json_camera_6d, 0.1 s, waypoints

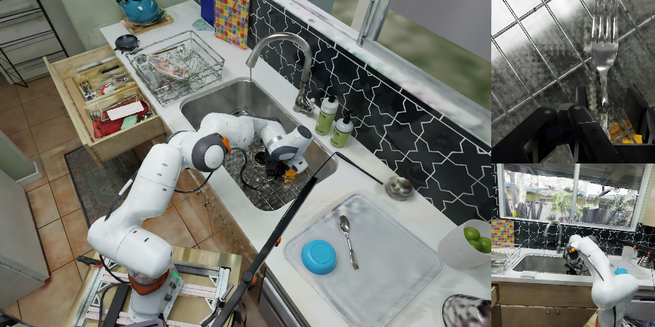R 135 71 1422, -28 57 77, 2 -80 59, 39. Camera 1238, 0 -58 -81
{"arm": {"position": [0.135, 0.071, 1.422], "rotation": [-0.959, -0.181, -0.219, 0.016, -0.804, 0.595], "gripper": 0.039}}

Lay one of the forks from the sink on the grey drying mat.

{"arm": {"position": [0.135, 0.071, 1.422], "rotation": [-0.961, -0.175, -0.217, 0.016, -0.812, 0.583], "gripper": 0.000}}
